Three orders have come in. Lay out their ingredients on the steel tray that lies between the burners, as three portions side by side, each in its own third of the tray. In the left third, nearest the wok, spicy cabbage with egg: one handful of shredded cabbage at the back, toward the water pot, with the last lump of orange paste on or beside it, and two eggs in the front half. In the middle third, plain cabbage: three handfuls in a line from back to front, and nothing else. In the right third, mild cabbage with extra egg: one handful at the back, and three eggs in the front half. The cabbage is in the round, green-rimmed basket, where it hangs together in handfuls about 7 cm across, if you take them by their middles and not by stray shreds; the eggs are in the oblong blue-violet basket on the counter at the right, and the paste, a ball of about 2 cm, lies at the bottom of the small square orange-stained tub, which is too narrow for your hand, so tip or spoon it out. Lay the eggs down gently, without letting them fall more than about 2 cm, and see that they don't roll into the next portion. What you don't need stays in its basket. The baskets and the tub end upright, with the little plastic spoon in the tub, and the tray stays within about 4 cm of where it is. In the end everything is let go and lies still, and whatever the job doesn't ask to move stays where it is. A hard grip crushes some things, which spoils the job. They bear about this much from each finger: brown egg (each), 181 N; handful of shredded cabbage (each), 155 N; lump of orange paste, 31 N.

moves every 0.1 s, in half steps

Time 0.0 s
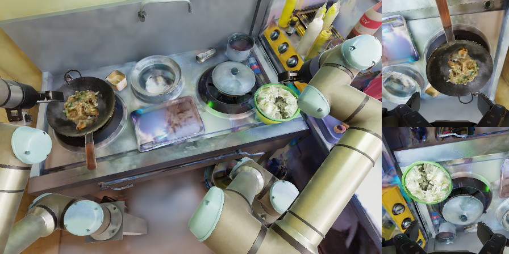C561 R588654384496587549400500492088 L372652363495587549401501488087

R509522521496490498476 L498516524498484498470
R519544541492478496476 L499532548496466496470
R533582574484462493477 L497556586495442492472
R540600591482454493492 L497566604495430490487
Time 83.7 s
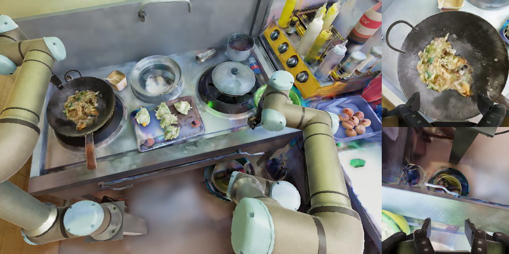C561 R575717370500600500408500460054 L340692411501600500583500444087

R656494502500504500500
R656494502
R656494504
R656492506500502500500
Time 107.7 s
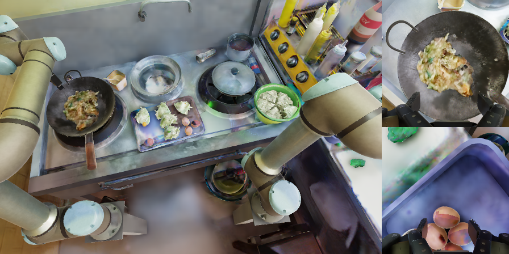C561 R691730380500600500413500550064 L340692411501600500583500444087

R496560496
R500548500
R500548500
R500532500500500500460
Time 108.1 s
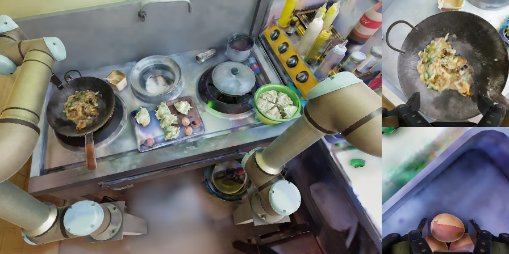C561 R691739380500600500414500550064 L340692411501600500583500444087

R498514500500500500460
R500502500500500500460
R500502500500500502460
R500502500500500502460
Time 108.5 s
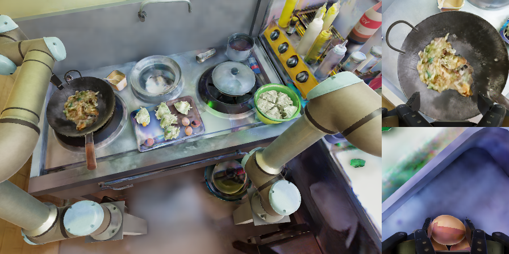C561 R691740380500600500414500550053 L340692411501600500583500444087

R498502500500500500460
R498464500
R498426498
R502394500
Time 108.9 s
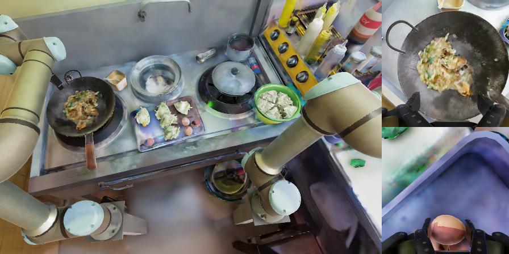C561 R690732380499600500414500550053 L340692411501600500583500444087

R502394500
R502430500
R502468500
hold
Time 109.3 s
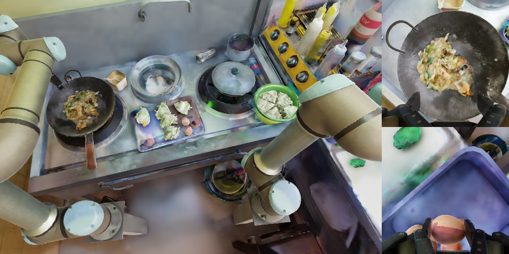C561 R690721380500600500414500550053 L340692411501600500583500444087

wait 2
R474496500500496500490
R444494498500494500490
R394490499500488500490
R366486499500488500490
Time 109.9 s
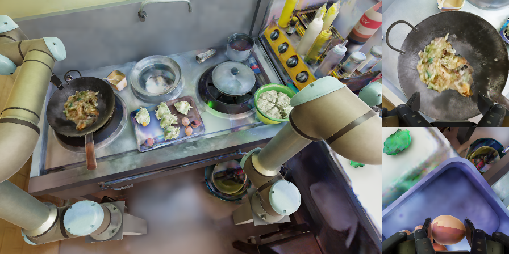C561 R679720380500600500411500546053 L340692411501600500583500444087

R344484500500484500490
R342484498500486500490
R340486498500484500490
R338486498500484500490
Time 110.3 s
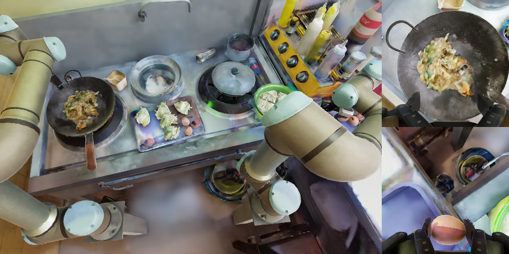C561 R650717380500600500407500538053 L340692411501600500583500444087

R338486498500484500490
R338486498500484500490
R340488498500486500490
R338492498500484500490
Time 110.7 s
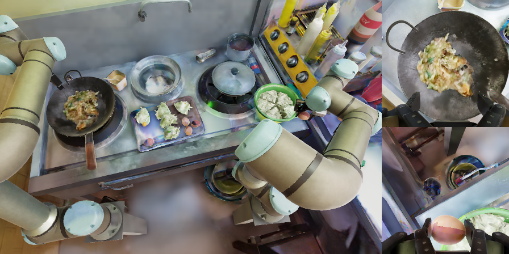C561 R621715380500600500404500528053 L340692411501600500583500444087

R338498498500484500490
R338500498500484500490
R340504498498484500490
R338504498498484500490
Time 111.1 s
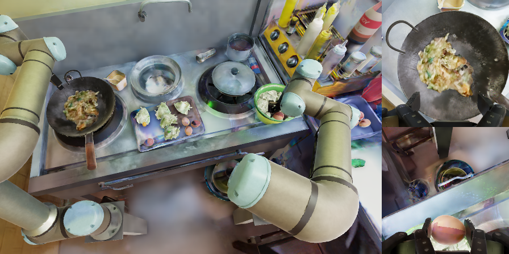C561 R592715380500600500402500519053 L340692411501600500583500444087

R338508496500484500490
R338508496500486500490
R338510498500486500490
R338510500500484500490
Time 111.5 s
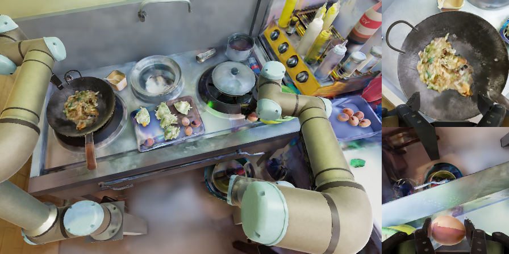C561 R562716379500600499400500509053 L340692411501600500583500444087

R340510500500484500490
R340510498500484500490
R340510498500484500490
R340510498500484500490
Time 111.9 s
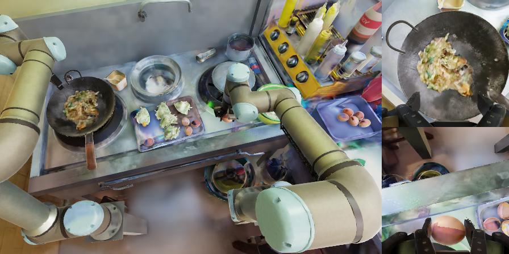C561 R533718379500600499400500499053 L340692411501600500583500444087

R340510500500484500490
R340510500500486500490
R338510500500484500490
R338510498500484500490
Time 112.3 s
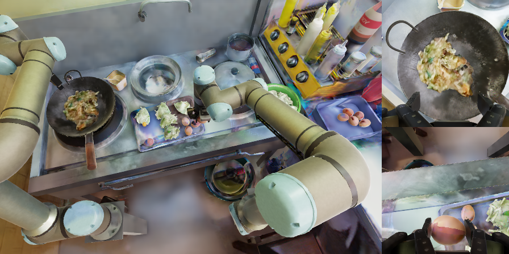C561 R504720379500600499401500489053 L340692411501600500583500444087

R338510498500484500490
R340510498500486500490
R340512500500484500490
R340514498500484500490
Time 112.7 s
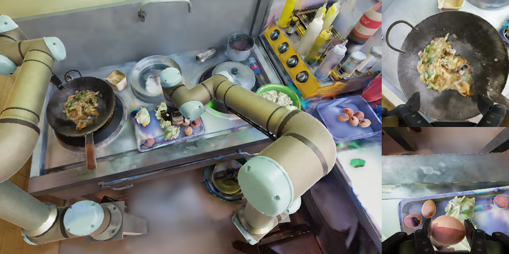C561 R475722379500600500402500479053 L340692411501600500583500444087

R340522498500484500490
R342528498500486500490
R348548498500484500490
R354562497500484500490
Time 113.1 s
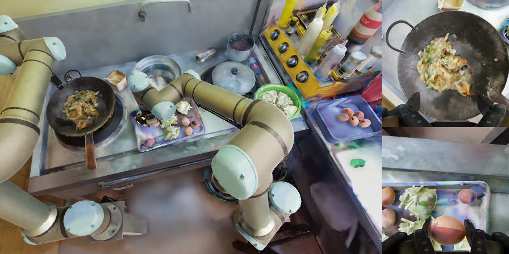C561 R447728379500600500405500470053 L340692411501600500583500444087

R396600497500490500490
R434626500
R478626499
R490606497
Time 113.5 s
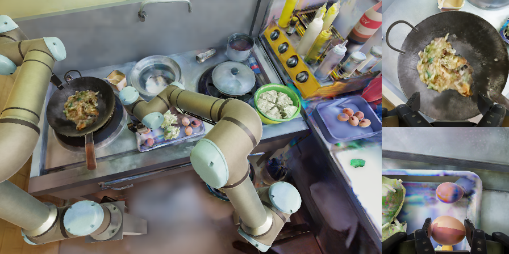C561 R435748379500600500406500467053 L340692411501600500583500444087

R502572498
R502554498
R502528498
R502514498
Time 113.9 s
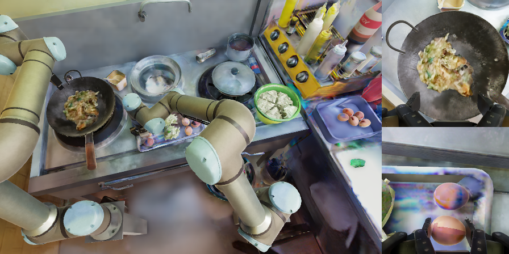C561 R435757379500600500406500467053 L340692411501600500583500444087

hold
hold
hold
R500500500500500500514
R500500500500500500512
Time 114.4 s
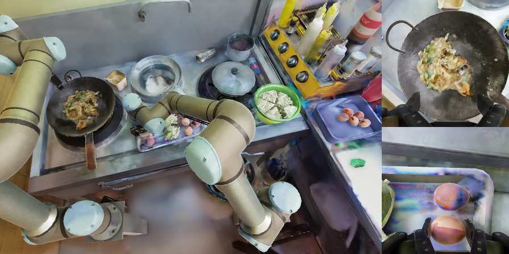C561 R435757379500600500406500467054 L340692411501600500583500444087

R500500500500500500512
R500500500500500500509
R500484500
R500466500
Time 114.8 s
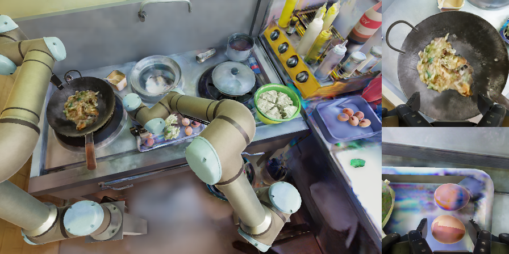C561 R435756378500600500406500467065 L340692411501600500583500444087

R500426500
R498400502
R502370506500500500523
R505362512500500500523
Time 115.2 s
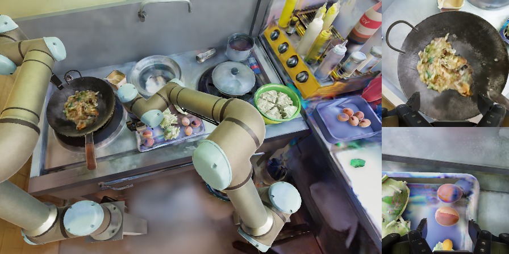C561 R436739379501600499406500467071 L340692411501600500583500444087

R524362536500500500523
R539372553502500500510
R557390578
R565404586
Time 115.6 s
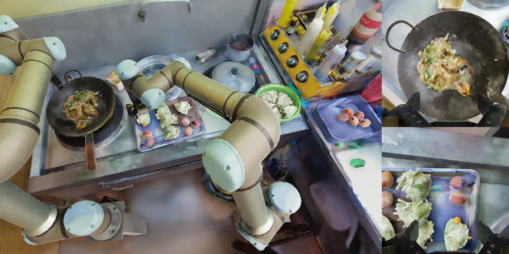C561 R443717389501600500406501467087 L340692411501600500583500444087

R570416595
R570420593
R557432578
R546446561
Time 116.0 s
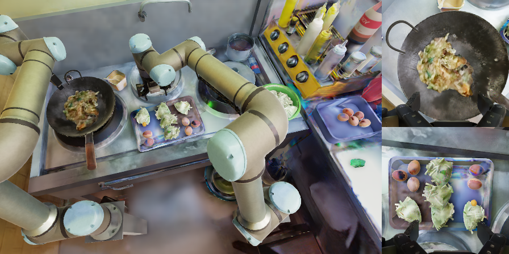C561 R455704404501600500406501467087 L340692411501600500583500444087

R524470532
R511486515
R500496500
R500496500
R500496500
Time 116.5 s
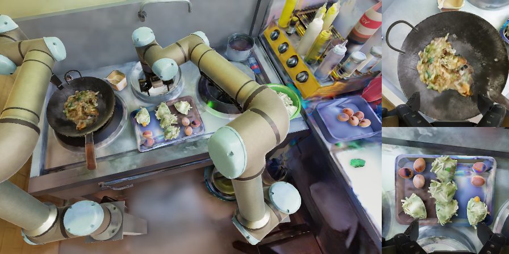C561 R457702407501600500406501467087 L340692411501600500583500444087

hold
hold
hold
hold
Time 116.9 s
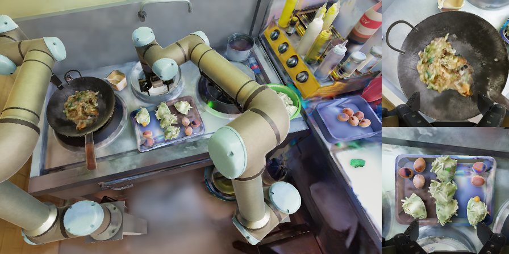C561 R457702407501600500406501467087 L340692411501600500583500444087

hold
hold
hold
hold
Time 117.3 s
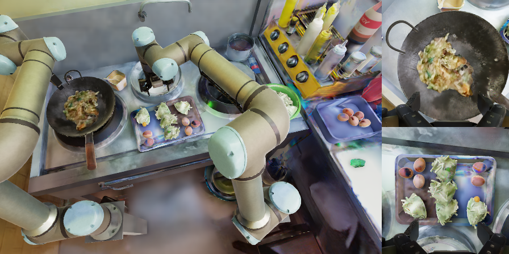C561 R457702407501600500406501467087 L340692411501600500583500444087

hold
hold
hold
hold
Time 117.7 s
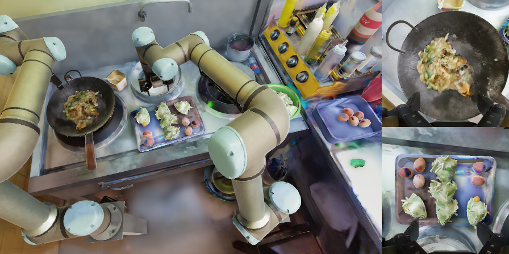C561 R457702407501600500406501467087 L340692411501600500583500444087

done
